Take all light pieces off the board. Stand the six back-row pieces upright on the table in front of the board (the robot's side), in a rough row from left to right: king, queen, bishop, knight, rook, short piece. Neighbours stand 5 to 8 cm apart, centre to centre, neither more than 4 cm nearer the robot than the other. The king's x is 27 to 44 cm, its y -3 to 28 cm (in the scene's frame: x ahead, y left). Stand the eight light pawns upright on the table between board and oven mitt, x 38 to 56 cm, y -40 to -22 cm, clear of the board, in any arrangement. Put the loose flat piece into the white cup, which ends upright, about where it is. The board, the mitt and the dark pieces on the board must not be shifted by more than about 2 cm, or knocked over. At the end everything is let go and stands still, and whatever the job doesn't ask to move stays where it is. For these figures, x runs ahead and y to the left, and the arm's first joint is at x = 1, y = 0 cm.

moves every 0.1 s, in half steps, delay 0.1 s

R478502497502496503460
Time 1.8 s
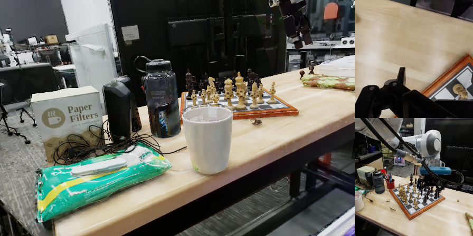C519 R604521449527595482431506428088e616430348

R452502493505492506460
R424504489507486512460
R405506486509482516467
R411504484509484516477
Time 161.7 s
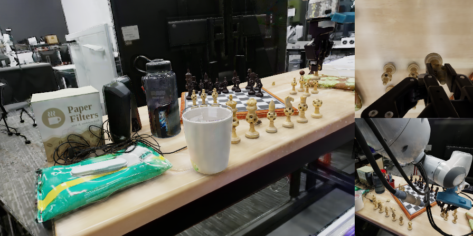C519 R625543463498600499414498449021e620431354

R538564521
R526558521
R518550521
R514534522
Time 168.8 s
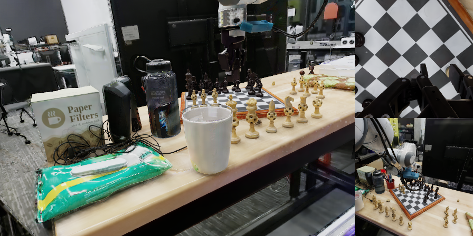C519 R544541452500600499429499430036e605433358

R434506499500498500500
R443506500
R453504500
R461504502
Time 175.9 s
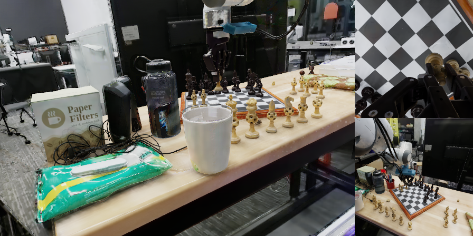C519 R536537456498600502431500427021e601434362

R598458524495486496490
R568476511495486496490
R564484509495486496490
R568488511495486496490
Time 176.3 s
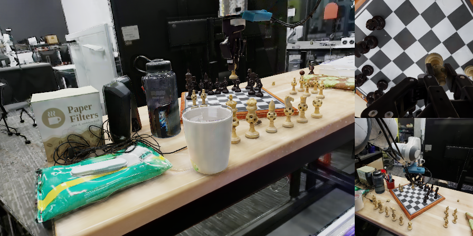C519 R548533461499600502433501425021e605433360

R583486518496484498490
R568486511496488498490
R573486510496488498490
R574488509496486498490
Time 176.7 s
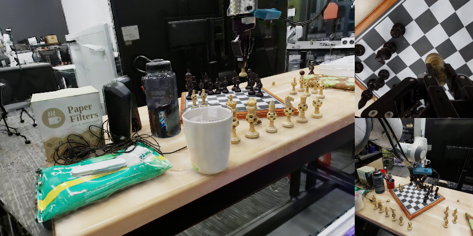C519 R558532466499600502436501423021e607433360

R584488515496484498490
R568490507496486498490
R570490507494486499490
R573492510494486499490
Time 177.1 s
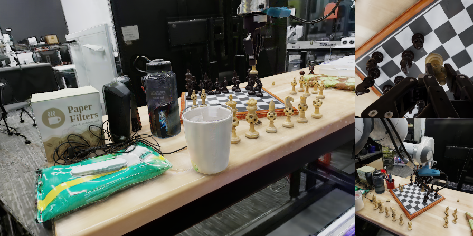C519 R569531471499600502439501421021e609433361

R582492516494486499490
R563492510494488499490
R564498512494486499490
R565504516494486499490
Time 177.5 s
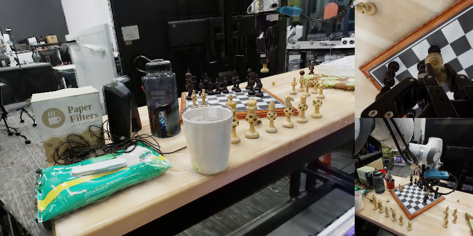C519 R581531474500600502442501419021e610433361

R575510524494484499490
R557510520496488501490
R555524524496488501490
R552536529496488501490
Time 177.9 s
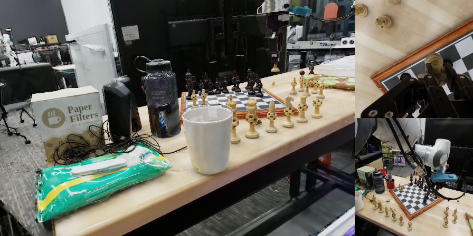C519 R593533477500600501446501416021e611433363

R556548535498486501490
R540538533500490503490
R531552532500490503490
R522562526500492503490
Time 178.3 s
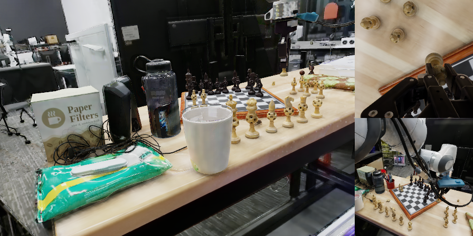C519 R601539479502600500448501414021e611434366

R516564525501492504490
R510568517499492506490
R504562512499494506490
R499554508499494506490
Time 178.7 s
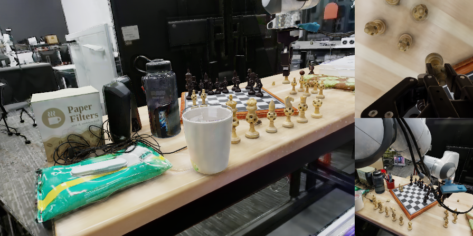C519 R604547482502600500450501414021e610436371

R498544507501494504490
R496528505501496504490
R495524504501496504490
R494520502501496504490
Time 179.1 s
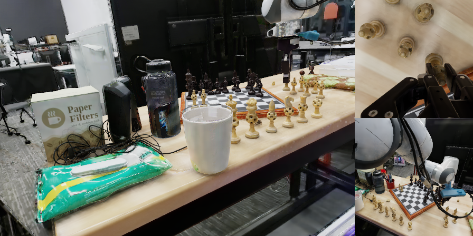C519 R605554482502600499450500413021e609438375

R494522502501496504490
R494524502501496504490
R492524503501496504490
R492524503501496504490
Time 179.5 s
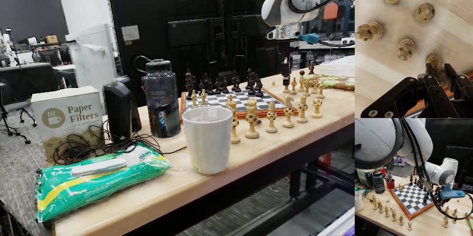C519 R605556482502600499450501413021e608438376

R492518503501496504490
R492512503501494504490
R492506503501494504490
R491504502502496506490
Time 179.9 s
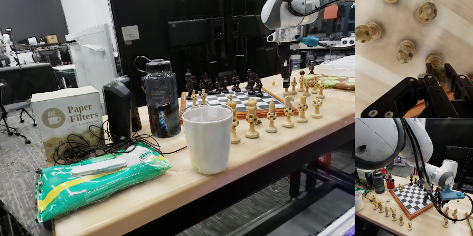C519 R605558483502600499450501413021e608439377

R491504502502496506490
R491504502501496504490
R493504500
R496502501
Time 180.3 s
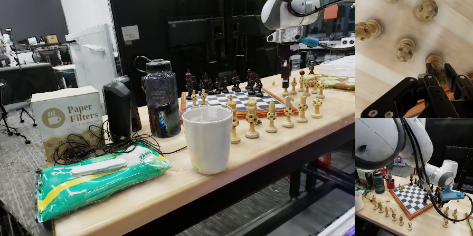C519 R604559483501600500451500413021e608439377

hold
hold
hold
hold
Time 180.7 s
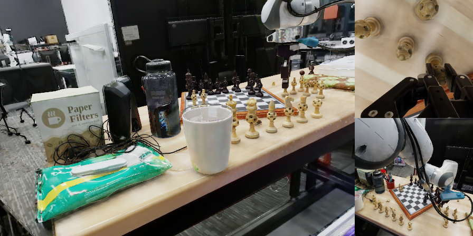C519 R604559483500600500452500412021e608439377

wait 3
R501502502500500500515
R500506500500500500515
R500506500500500500515
R500506500500500500507
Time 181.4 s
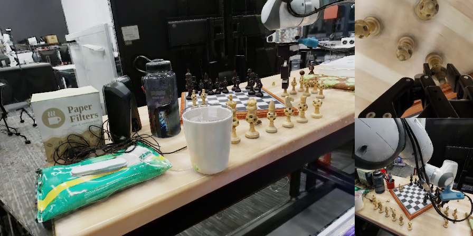C519 R604559483500600500452500412032e608439377

hold
hold
R499478498
R499454498
R489420496
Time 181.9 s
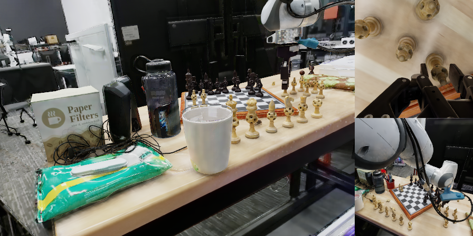C519 R604559483500600500452500412035e608439377

R483390490
R454374472
R430368460496498498500
R416396451495500496500
